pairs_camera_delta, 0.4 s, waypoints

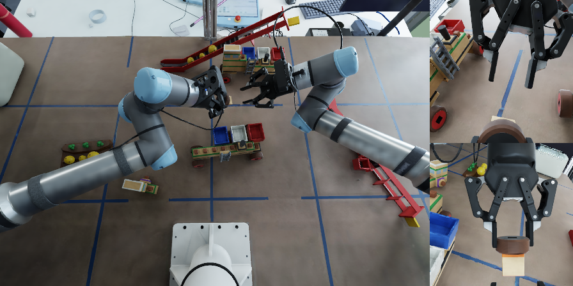R 108 -172 650, -82 15 55, -18 -98 0, 46. L 25 -157 653, 55 -9 83, 29 95 -8, 52. Camera 699, 1 -32 -95

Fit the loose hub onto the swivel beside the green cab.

R: position x=-56 y=+11 z=+25 grip=-1 | L: position x=+0 y=+0 z=+0 rotation rx=+0.1 ry=+0.1 rz=+0.0 grip=-41
